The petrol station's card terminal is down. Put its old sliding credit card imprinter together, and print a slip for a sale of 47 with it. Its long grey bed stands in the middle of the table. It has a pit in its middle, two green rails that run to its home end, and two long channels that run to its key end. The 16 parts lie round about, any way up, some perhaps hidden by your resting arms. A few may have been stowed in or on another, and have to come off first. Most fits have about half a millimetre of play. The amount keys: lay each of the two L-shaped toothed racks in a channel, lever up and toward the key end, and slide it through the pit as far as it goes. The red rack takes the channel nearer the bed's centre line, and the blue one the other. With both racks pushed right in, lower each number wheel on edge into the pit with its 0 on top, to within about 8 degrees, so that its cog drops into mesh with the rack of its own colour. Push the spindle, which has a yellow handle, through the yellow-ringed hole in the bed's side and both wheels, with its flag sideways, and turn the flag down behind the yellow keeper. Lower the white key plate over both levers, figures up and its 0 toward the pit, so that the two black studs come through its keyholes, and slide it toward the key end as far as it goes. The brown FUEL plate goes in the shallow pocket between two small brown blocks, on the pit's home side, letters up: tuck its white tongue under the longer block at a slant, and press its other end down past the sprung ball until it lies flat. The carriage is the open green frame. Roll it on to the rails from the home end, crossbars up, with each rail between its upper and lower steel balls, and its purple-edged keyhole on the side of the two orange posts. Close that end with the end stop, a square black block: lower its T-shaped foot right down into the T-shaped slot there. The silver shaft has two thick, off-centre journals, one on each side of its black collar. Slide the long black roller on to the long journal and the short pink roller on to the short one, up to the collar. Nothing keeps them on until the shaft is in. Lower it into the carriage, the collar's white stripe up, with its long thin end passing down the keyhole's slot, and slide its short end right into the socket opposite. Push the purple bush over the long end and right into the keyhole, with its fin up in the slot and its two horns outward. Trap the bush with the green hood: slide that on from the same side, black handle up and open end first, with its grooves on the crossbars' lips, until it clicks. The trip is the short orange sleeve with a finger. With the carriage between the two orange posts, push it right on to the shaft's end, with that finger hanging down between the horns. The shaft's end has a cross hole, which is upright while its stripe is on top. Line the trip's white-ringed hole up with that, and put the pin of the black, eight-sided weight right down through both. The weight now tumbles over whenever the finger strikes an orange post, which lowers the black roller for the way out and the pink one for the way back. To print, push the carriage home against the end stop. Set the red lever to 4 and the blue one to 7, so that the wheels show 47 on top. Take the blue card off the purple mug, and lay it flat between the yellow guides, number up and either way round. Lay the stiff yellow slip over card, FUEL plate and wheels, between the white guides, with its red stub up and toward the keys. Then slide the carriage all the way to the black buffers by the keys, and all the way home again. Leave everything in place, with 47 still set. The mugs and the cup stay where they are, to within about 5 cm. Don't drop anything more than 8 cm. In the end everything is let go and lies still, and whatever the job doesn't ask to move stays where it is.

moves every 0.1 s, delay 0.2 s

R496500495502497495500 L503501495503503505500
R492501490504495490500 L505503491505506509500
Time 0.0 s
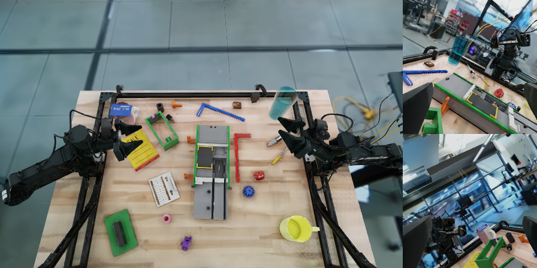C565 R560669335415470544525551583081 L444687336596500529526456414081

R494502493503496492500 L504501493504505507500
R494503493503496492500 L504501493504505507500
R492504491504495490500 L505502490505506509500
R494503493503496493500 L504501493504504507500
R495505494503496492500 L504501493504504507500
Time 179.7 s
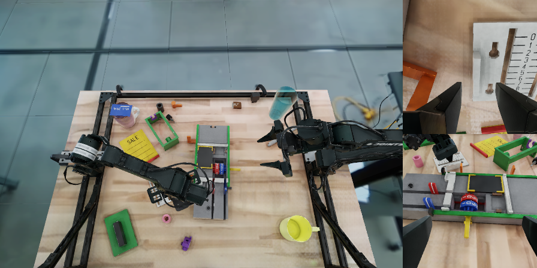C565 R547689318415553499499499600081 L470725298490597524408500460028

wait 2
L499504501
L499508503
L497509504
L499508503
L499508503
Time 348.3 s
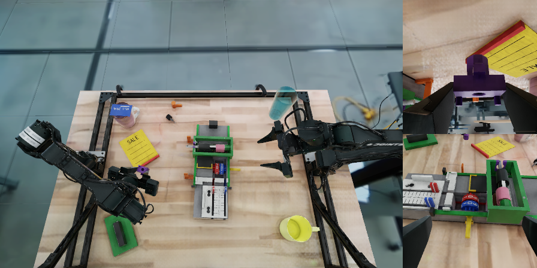C565 R547689317415552499498499600081 L441716311520576562403505525041

L508514506471466485490
L513512506468462483490
L519507507466461480490
L524499510466461477490
L527491514466462476490
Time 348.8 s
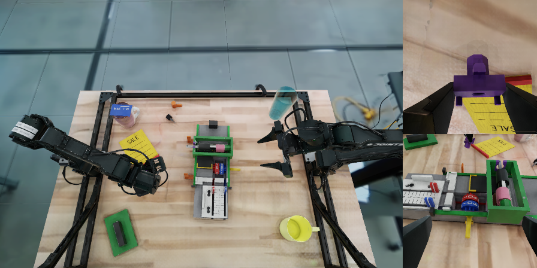C565 R547689317415552499498499600081 L446723314516595528414527458041

L528484518467465475490
L527478522470468475490
L523474525474472476490
L518472527477476477490
L513472526481481479490
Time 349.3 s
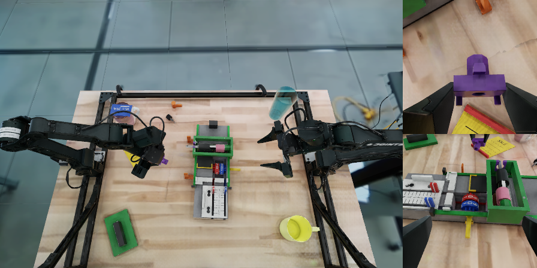C565 R547689317415552499498499600081 L459715324550587497468516407041

L509475522486486483490
L505481517490490487490
L502488510494495492490
L500495503498498497490
hold
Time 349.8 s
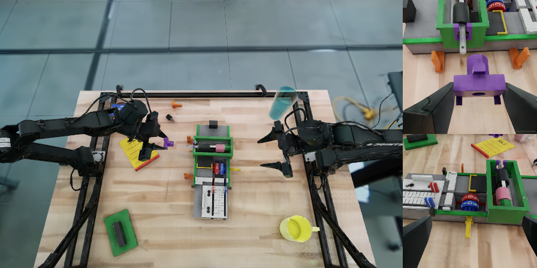C565 R547689317415552499498499600081 L464704334573569494494498400041

hold
hold
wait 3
L504504502
L512515504
L519528506
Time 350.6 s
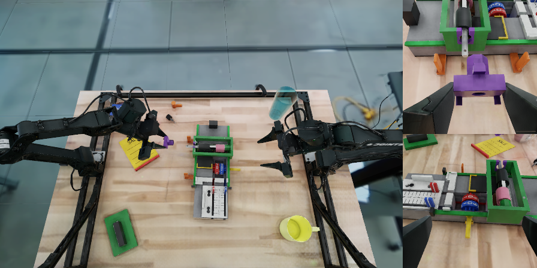C565 R547689317415552499498499600081 L464704334573568494494499400041

L521534506
L517532504
L511523502
L505510501
L501502500
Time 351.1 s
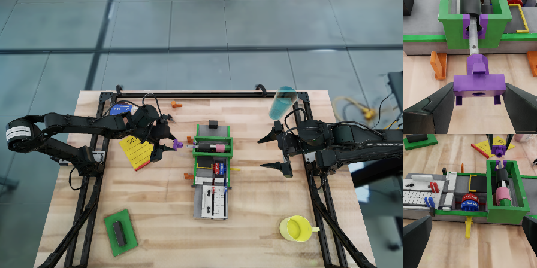C565 R547689317415552499498499600081 L472718336573568494494498400041

hold
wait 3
L502501500500500499490
L504501500501500498490
L505502500
L504502500
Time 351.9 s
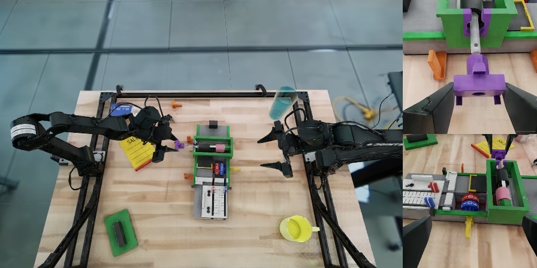C565 R547689317415552499498499600081 L473719336574567495494499400041

L504501500
L505500500
L506499500
L506499500
L506499500
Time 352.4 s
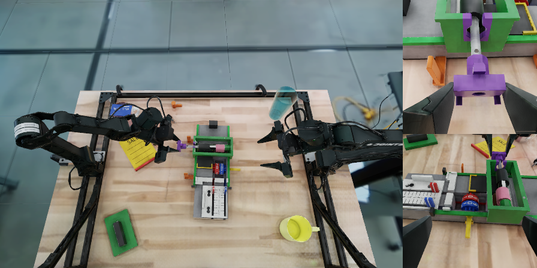C565 R547689317415552499498499600081 L475719336574567495494499400041

L504500499
L501500500
hold
hold
hold
